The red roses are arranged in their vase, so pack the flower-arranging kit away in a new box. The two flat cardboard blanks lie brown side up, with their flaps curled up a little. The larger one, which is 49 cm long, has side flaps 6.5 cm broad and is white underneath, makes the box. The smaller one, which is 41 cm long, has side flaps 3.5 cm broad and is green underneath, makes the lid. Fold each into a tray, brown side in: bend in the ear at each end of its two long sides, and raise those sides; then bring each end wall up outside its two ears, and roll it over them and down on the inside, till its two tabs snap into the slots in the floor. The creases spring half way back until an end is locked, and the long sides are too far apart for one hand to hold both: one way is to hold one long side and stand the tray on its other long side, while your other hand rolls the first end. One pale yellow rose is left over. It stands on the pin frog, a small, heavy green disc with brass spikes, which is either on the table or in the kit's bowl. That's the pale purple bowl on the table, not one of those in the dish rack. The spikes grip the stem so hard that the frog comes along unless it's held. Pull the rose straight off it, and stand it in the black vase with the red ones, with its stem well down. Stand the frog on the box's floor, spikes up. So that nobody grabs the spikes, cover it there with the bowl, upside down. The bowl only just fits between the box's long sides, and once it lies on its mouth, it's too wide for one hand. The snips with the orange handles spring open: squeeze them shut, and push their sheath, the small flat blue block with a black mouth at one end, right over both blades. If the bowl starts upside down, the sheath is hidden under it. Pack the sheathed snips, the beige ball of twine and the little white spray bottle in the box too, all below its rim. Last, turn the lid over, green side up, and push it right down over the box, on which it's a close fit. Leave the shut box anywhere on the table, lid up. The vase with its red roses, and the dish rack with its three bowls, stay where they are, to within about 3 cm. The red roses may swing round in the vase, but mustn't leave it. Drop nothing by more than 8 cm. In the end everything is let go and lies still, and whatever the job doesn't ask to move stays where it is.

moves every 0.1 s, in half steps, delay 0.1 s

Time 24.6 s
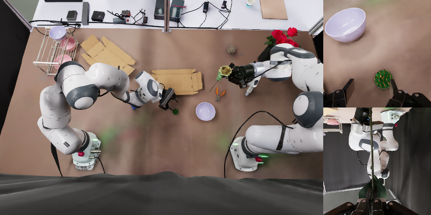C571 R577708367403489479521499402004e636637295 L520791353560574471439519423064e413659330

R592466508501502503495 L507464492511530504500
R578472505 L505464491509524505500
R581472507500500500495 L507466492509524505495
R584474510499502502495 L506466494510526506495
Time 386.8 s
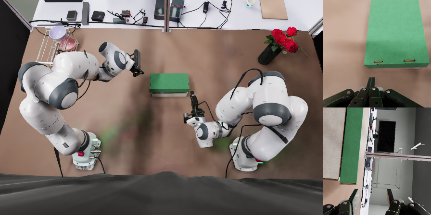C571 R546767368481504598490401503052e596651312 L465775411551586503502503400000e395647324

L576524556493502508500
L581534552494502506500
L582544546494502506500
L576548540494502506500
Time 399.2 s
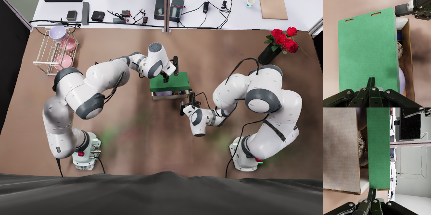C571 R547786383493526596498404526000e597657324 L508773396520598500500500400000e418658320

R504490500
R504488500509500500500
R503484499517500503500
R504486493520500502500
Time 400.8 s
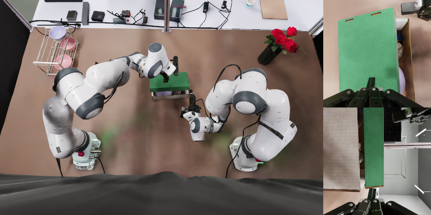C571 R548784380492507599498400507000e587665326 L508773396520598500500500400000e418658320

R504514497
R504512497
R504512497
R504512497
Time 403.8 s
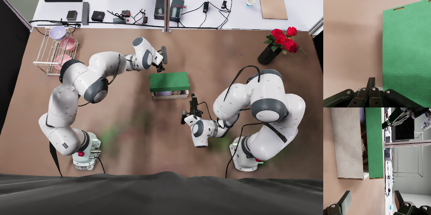C571 R548780366494524597500403524075e596653315 L501788425541591503506500400000e416669340

R505498498 L523546492
R503496502 L522524478
R501494503 L519502467
R499494502 L515492458
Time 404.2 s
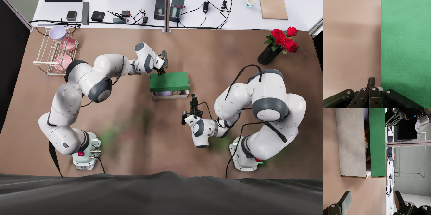C571 R549781366494526596498403526075e597652316 L503797423542591503506500400000e418674342

R498494499 L509488452
L504484445
L500478438
L499474436
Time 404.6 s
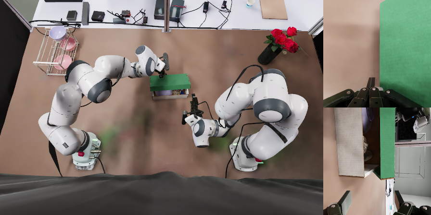C571 R549780366493526596498403526075e598651315 L505798419543590504507501400000e418673341

L497470443
L496468450
L495468456
L497468460
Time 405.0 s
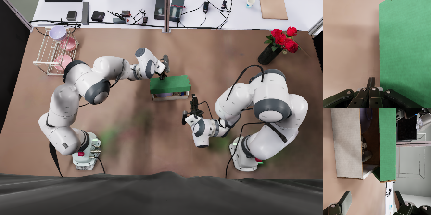C571 R549780366493526596498403526075e598651315 L505795415543590504506501400000e417670339

L498466462
L498466467
L497470473
L497470473
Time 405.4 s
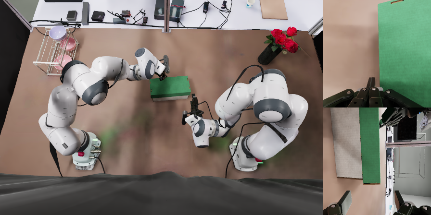C571 R549780366493526596498403526075e598651315 L505793412543590504505502400000e416667337

L496470470
L498474471
L498472471
L498470471
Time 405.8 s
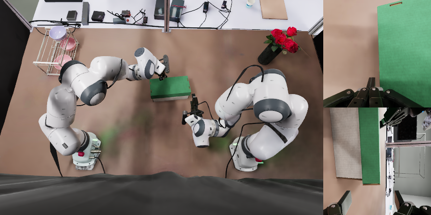C571 R549780366493526596498403526075e598651315 L505791411543590504505502400000e416666336

L497474473
L497478473
L496482475
L497484477
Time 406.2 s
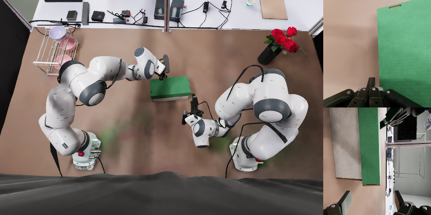C571 R549780366493526596498403526075e598651315 L505789411544590504505502400000e415665335

L497484477
L497484477
L496486479
L495488484
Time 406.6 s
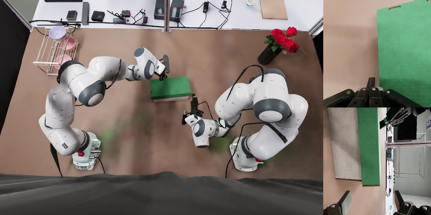C571 R549780366493526596498403526075e598651315 L505789410544590504506501400000e415664334

L497494489
L497500496
L498504503
L500504509
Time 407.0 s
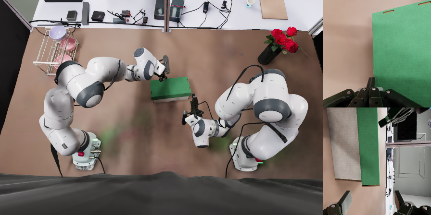C571 R549780366493526596498403526075e598651315 L505787407543590503506500400000e414662333

L501504507
L503502506
L504502505
L504502505
L504502505
L504502505
L504502505
R502508513500498500500 L503474504500500504500
R504516525500496500500 L499444502500498512500
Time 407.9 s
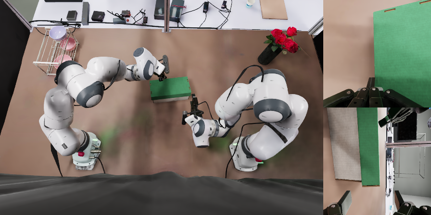C571 R549780366493526596498403526075e598651315 L504787407543590503506500400000e414662332

R503516523 L497444501499498513500
R506522526497494501500 L491432479498496524500
R506524526496494503500 L485428457499494534500
R506522522496494503500 L483442456499494531500
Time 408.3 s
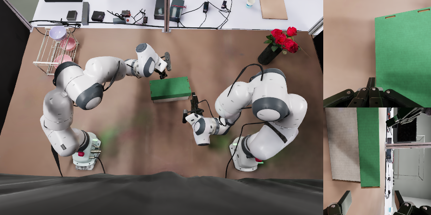C571 R549781370491525596497403525075e598652316 L505780407536593502508499400000e414660329

R506520526 L489450441501496526500
R505518528 L492460429501496523500
R502516524 L487476442503496520500
R500516528 L490486432502498513500
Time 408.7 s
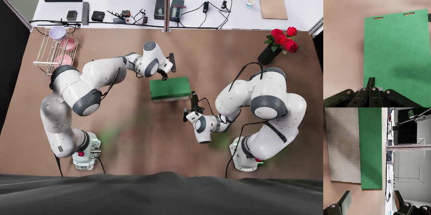C571 R550783373489525596496403525075e598653318 L506772399525597501510498401000e414656322

R500516530 L490492428502500508500
R499516527 L487496433503500506500
R499518531 L482494454504500505500
R498520536 L481492476507500504500
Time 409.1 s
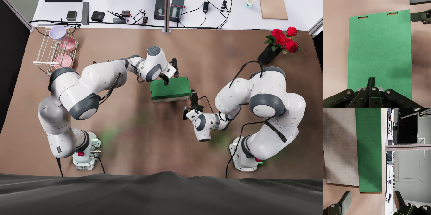C571 R549784376489525596497403525075e598654319 L508772389522598499511497401000e414654319

R492518527 L481492494508500502500
R487514520 L481492501508500502500
R489512512 L486494501508500502500
R492510507 L486494501508500502500
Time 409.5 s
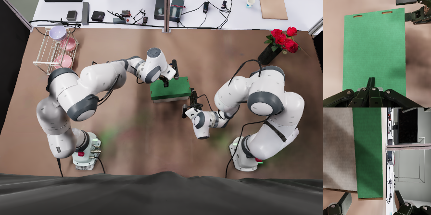C571 R548785379489525596498403525075e598655321 L507772387521598500511497401000e413653317

R497508505498500499476 L489494499
R497506505499500497476 L493494496
R497504505499500497460 L496496495
R497504505499500497460
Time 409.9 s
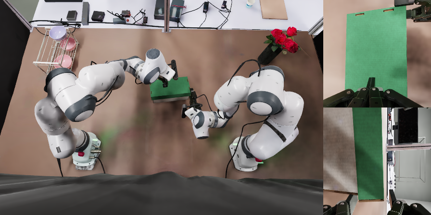C571 R548785379489525596498403525055e597655322 L505771387520598502511500401000e412652317

R500504504498500499460
R500504504498500499461 L501502503
R500504504498500499460 L503502504
R498504503498500499460 L503502504
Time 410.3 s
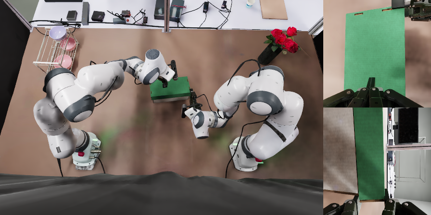C571 R548785380489525596498403525039e597655322 L505771387520598503511500401000e411652316

L503502504
L503502504
L503502504
L503502504
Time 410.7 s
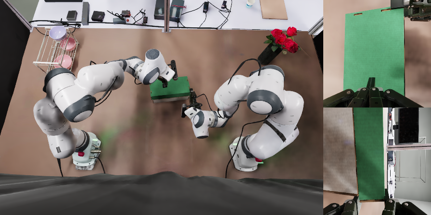C571 R548785380489526596498403526039e598656323 L505771387520598503511500401000e411652316

R501498498507500499490 L503502502
R502494497515500502490 L503502502
R504492493520500502490 L503502502
R502494488524500502490 L503502502
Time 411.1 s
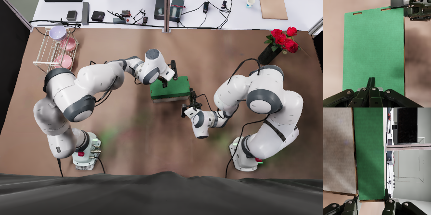C571 R548785381489523597498403523039e597657324 L505771387520598503511500401000e411652316

R502496480521500503490 L503502502
R503498479520500505490 L503502502
R503502479515498502490 L503502502
R504502481512498502490 L503502502
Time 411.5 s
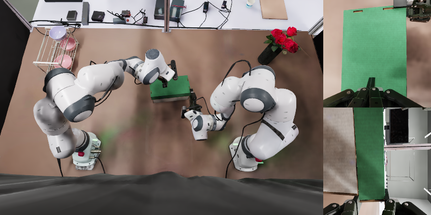C571 R548784379489514598499401514040e593661326 L505771387520598503511500401000e411652316

R504504484511498501490 L503502502
R504508484509498500490 L502504501
R504512484509498500490 L502504501
R504516484509498500490
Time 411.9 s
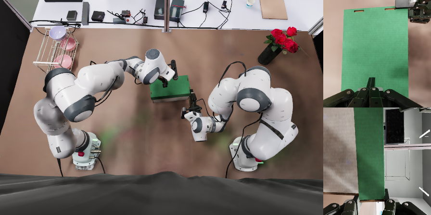C571 R548784379489510599499401510040e591664327 L505771387520598503511501401000e412652316

R504518484507498499490
R504518484
R503518486
R503518486
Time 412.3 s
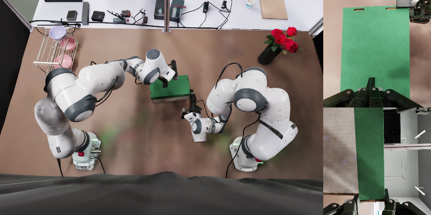C571 R548784379489506599500400506040e589666328 L505771387520598503511501401000e412652317

R503518486
R503518486
R503518486
R503518486
R503518486
R503518486
R503518486
R503518486
R503518486
R503518486
R503518486
R501508489496498500490
R501498494489498499490
R502496488489498499490
R504496481488498498490
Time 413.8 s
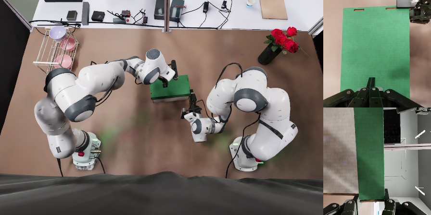C571 R548784379489507599500400507040e589665328 L505771387520598503511501401000e412652317

R506494473492498498490
R509494468
R511494465498498499490
R512494463502498501490
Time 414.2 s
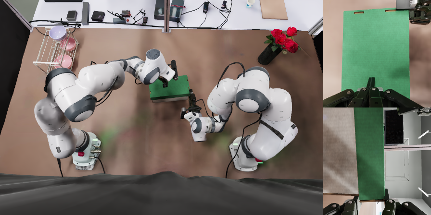C571 R547784379489510599499400510040e590664327 L505771387520598503511501401000e412652317

R513496464
R513500464504500500490
R514504467506500501490
R513506468508500502490
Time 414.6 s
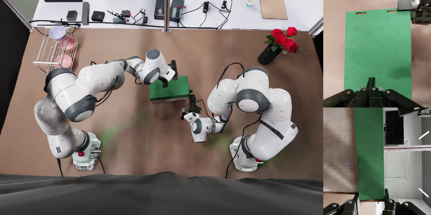C571 R547785377488510599499401510040e589664327 L505771387520598503511501401000e412652317

R512504475510500503490
R511504481510500503490
R510500487509502505490
R508494491507502504490
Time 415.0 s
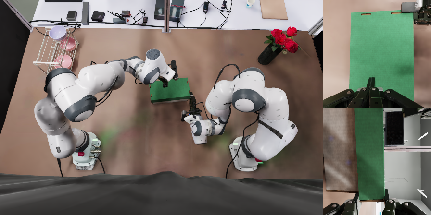C571 R547787375488509599498400509039e587667328 L505771387520598503511501401000e412652317

R508490491507500504490
R508486493507500504490
R508482493507500504490
R508482493507500504490
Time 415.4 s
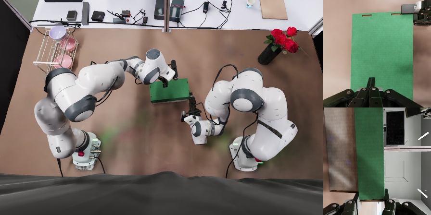C571 R547789375488509599498400509039e586668328 L505771387520598503511501401000e412652317

R508482493507500504490
R508484493505502503490
R507488495
R506490497
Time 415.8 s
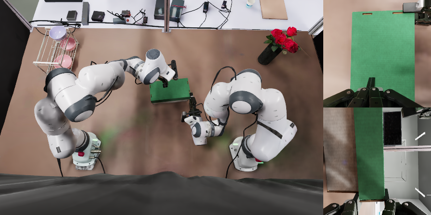C571 R548787374488506599499400506039e585669327 L505771387520598503511501401000e412652317

R504492500
R505494503
R505494503
R505494503
R505494503
R505496503
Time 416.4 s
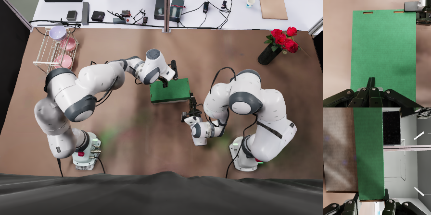C571 R548787374488506599500400506039e584668326 L505771387520598503511501401000e412652317

R503496502
hold
hold
hold
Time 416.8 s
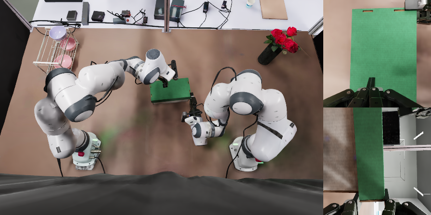C571 R548786374488505599500400505039e585668326 L505771387520598503511501401000e412652317

R502504501
R502506501
R502506501
R502506501
R502506501
R500504500
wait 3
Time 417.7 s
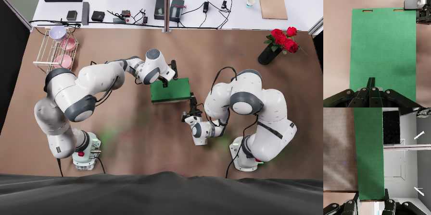C571 R549786374489506599500400506039e585668326 L505771387520598503511501401000e412652317

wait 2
R500500500500500500518 L507506492
R500500500500500500518 L514512487499500502500
R512500491500500500518 L522518480498502503500
R521498482500500500512 L531522478
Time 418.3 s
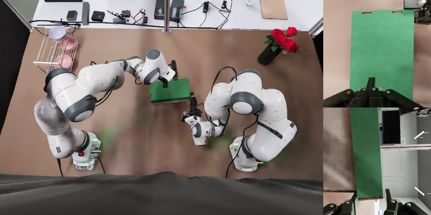C571 R549786374489506599500400506051e585668326 L506771386520598502511500401000e412652316

R525492459496498500500 L537526479502502505500
R524484440491498500500 L541532484502502505500
R517470425484496500500 L535544494502502505500
R511458419479496500500 L529556505
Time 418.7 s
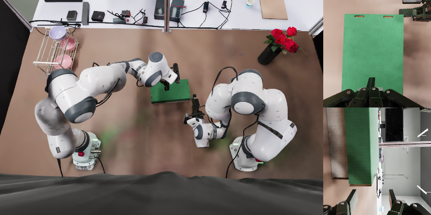C571 R553787369491510599499401510057e586665324 L508773381519598501510499401000e413653316

R502438430478494499500 L523562513
R499426449482494499500 L521560516
R495424468486494497500 L522552517
R495440484493494496500 L526538519
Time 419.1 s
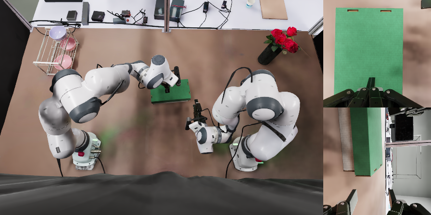C571 R554783358491523597500403523057e593655316 L508779380516599500510498400000e416655317

R497458494499494497500 L526536519
R495478497 L526538519
R495492497 L524536518
R490500497 L524538518
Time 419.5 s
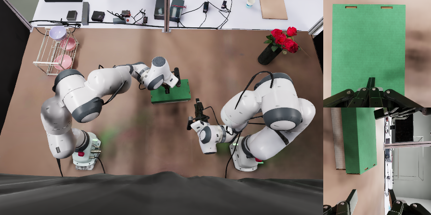C571 R555776357489525596499403525057e601647307 L508782380516599500510498400000e418656317

R488498498 L525538516
R488498498 L525532516
R488498498 L525534516
R489498499 L525534516
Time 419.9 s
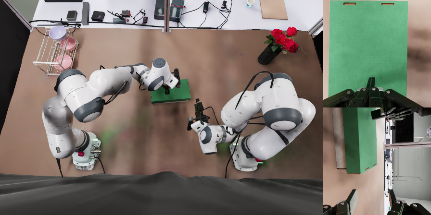C571 R555776356489525596498403525057e601647307 L508785380515599500510499400000e419657318

R490500501 L525536516
R492500502 L525538516
R495500502 L525534516
R496502500 L525528516
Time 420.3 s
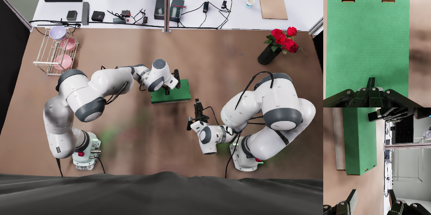C571 R554776356489525596498403524057e601647307 L508787380515599500510499400000e419658318

L525524516
L525526516
L522524514
L519524511
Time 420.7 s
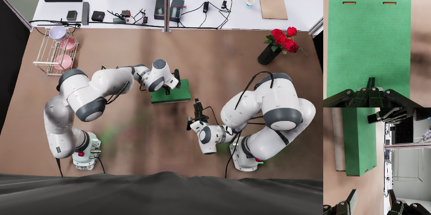C571 R554776356489525596498403524057e601647307 L509787381516599501510499400000e420659319

L516524509
L510524506
L505524503
L503524502
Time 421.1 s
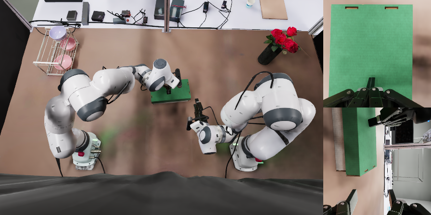C571 R554776356489525596498403524057e601647307 L511787382517599502510500400000e421660319

L503524502
L503524502
L503524502
L503524502
L503524502
L503524502
L503524502
L503524502
L503524502
L499478502
L495430502
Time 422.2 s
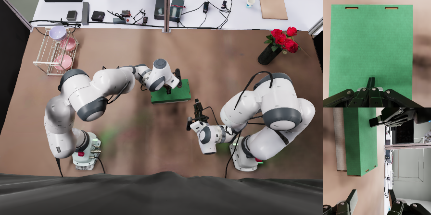C571 R554776356489525596498403525057e600647307 L511787382517599502510500400000e420659319

L466422499501502494514
L432420494500502491510
L398428486500502488509
L408446480499502490500
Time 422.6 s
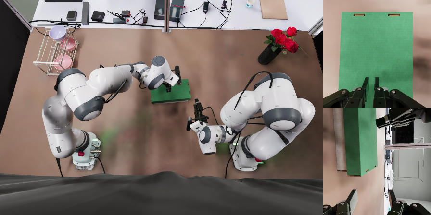C571 R554776356489525596498403525057e600647307 L509781384520598503510501401012e417657319

L402458470500502488510
L401466468499502486510
L393472465501502482510
L407474469499502486500
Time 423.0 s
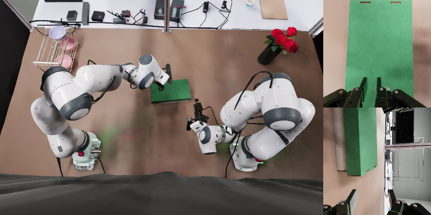C571 R554776356489525596498403525057e600647307 L498778385525597503510501401020e408650317

L402472470501502487510
L400470469502502485510
L394468468501502482509
L409470470502502485500
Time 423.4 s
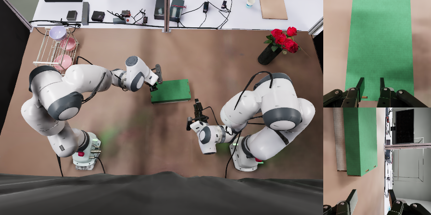C571 R554776356489525596498403525057e600647307 L486777384532595503511500401030e400646316

L406470471503502486510
L405468470503502486510
L402470470503504483509
L414472470503504486500
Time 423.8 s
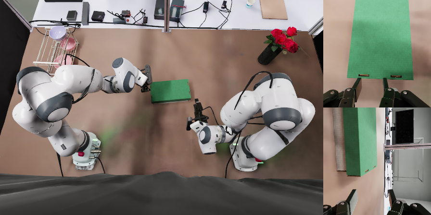C571 R554776356489525596498403525057e600647307 L473777383538592504511500401040e393642313

L422470472502504488510
L433470472502502488510
L442470472502502488510
L448472473500502488500
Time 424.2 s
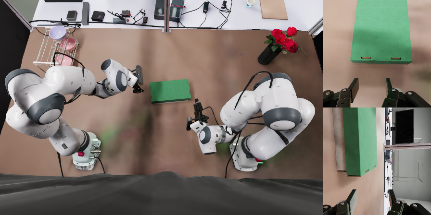C571 R554776356489525596498403525057e600647307 L463776382543590505511500401050e388640310

L455474475500502488500
L464474475499502490500
L469474473499504490500
L474474472499504490500
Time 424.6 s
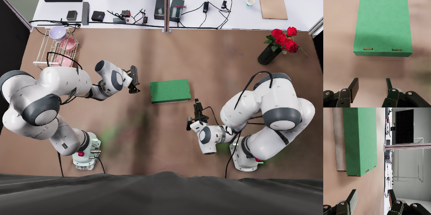C571 R554776356489525596498403525057e600647307 L457776382545589506511501401050e385639308

L474472472497504489500
L474472472498504487500
L479472472497504489500
L485474473499504490500
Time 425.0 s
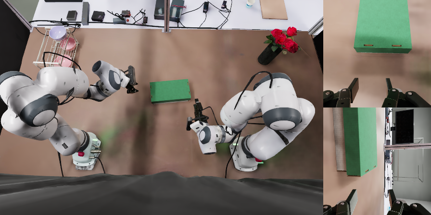C571 R554776356489525596498403525057e600647307 L454776382546589506511501401050e383638308

L492474473498504492500
L494474474498504492500
L496476475498504492500
L496476475498504492500
